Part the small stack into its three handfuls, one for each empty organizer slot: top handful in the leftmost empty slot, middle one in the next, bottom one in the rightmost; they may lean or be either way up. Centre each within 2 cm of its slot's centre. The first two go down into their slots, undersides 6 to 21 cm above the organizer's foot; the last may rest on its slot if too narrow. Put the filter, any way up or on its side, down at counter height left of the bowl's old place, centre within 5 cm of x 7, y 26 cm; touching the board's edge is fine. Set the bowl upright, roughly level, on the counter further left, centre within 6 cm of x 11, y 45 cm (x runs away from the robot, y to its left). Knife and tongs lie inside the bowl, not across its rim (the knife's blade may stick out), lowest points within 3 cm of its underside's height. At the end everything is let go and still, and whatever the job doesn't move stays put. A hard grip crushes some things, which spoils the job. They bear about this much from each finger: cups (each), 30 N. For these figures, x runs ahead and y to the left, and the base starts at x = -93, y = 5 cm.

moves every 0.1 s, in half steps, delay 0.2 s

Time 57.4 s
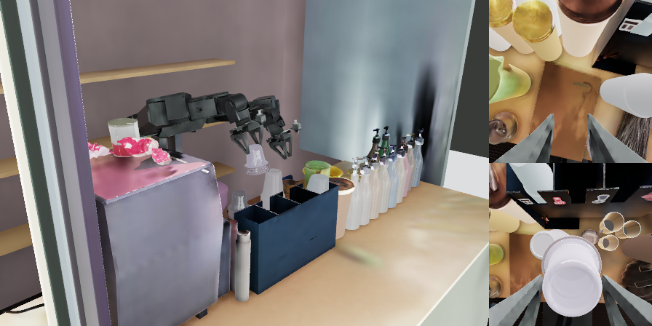C520 R512617616537590477431510429062e421583650 L547638656540588475448499415035e529599739

R500494497 L506504503
R500494497 L506504503
R500496497 L506504503
L506504503
L503502503
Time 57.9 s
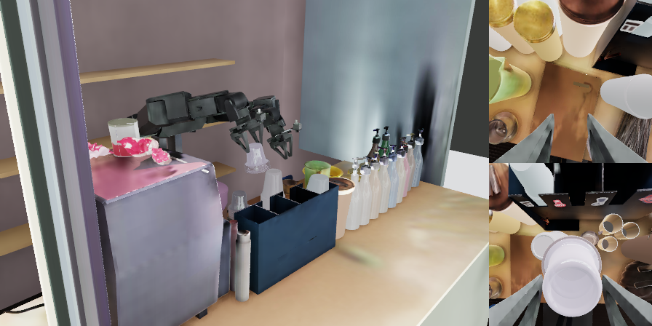C520 R512616615538590477430511429062e421583650 L547638656540588475448499415035e529599739

hold
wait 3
B505500500
B510500500
B515500500
B518500500
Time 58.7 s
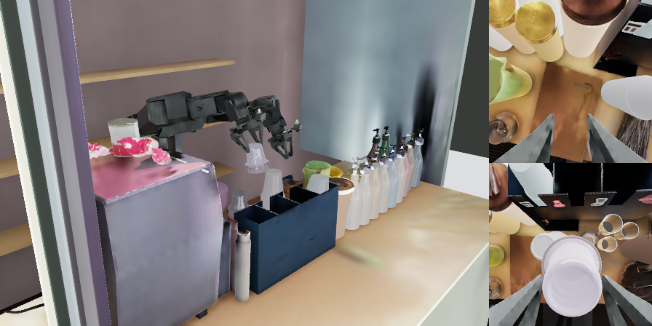C520 R512616615537590476430510429062e422583650 L548638656540588475448499414035e529599739

B520500500
B520501500
B520501500
B520501500
B520501500
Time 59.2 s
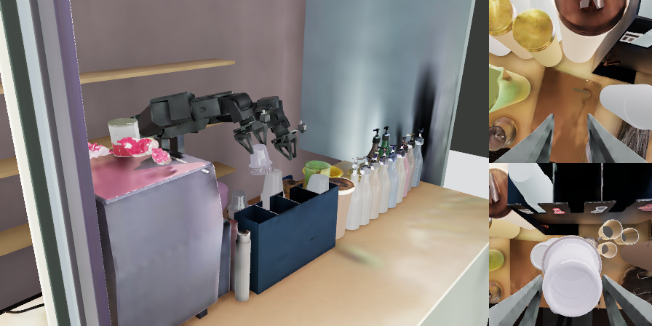C520 R516616611537590476430510429062e425583646 L552638653540588475448499414035e533599736

B520501500
B520501500
B520501500
B520501500
B520502500
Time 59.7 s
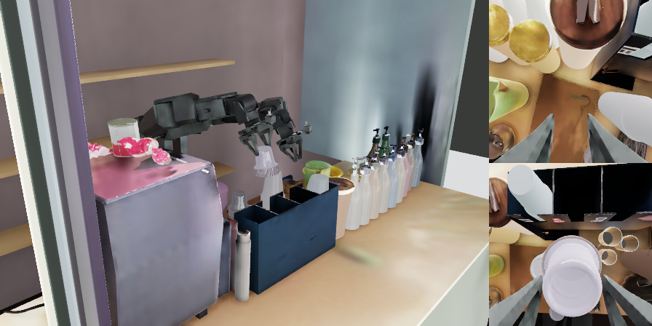C520 R521616606537590476430510429062e430583641 L556638648540588475448499414035e538599731

B520502500
B520502500
B520502500
B520501500
B520501500
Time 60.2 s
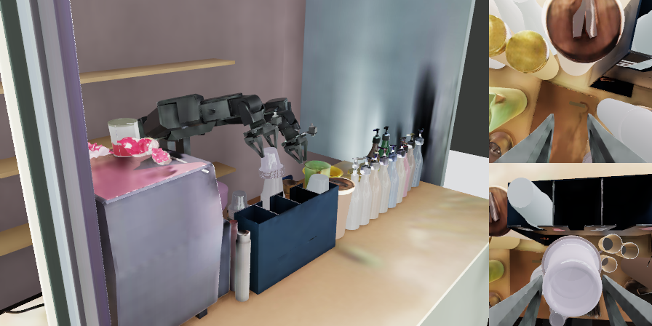C520 R526616602537590476430510429062e435583637 L561638643540588475448499414035e542599726

B520501500
B520502500
B520502500
B520502500
B520502500
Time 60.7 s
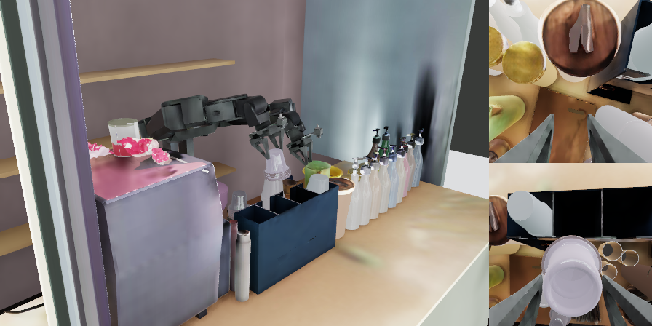C520 R530616598537590476430510429062e439583633 L565638639540588475448499414035e546599722

B520502500
B520501500
B520501500
B520501500
B520502500
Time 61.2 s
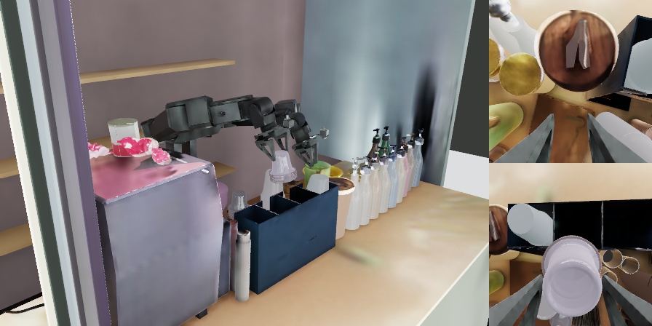C520 R535616593537590476430510429062e444583628 L570638635540588475448499414035e551599718

B520502500
B520502500
B520502500
B520501500
B520501500
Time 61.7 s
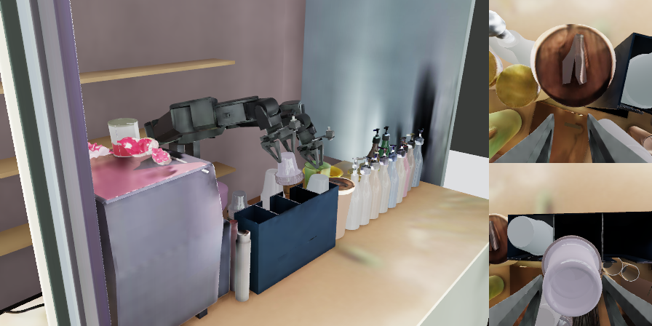C520 R539616589537590476430510429062e448583624 L574638630540588475448499414035e556599713

B520501500
B520502500
B520502500
B520502500
B515501500
